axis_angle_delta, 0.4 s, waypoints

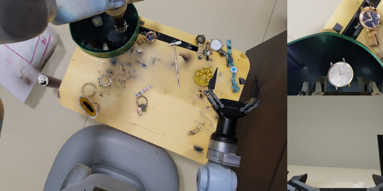R 475 -188 350, 98 19 3, 19 -98 1, 103. L 550 200 67, -1 0 -100, -81 -58 1, 51. Camera 293 9 1056, 4 1 -100, 37 -93 1

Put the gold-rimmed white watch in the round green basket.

right position: 0.0 0.0 0.0; rotation: -0.76 0.64 -0.12 0.1
left position: 0.1 0.0 -1.3; rotation: 0.49 -0.48 -0.72 0.2; gripper: 5.2
